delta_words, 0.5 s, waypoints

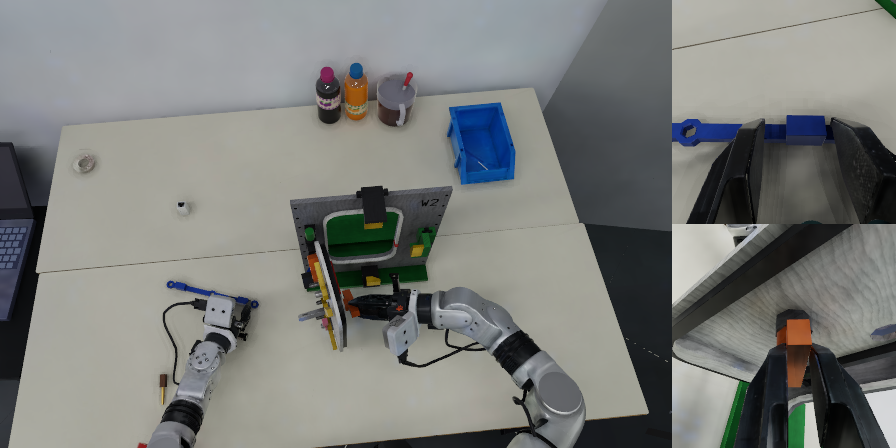R 16 830 250, -95 30 12, -18 -79 59, 11. L -222 999 312, 20 49 85, 97 -1 -22, 37. Camera 1017, -2 90 44, 100 2 0

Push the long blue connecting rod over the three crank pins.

R right 0 tipaway 0 close 11 L right 1 down 1 cw 1 tipleft 1 close 28
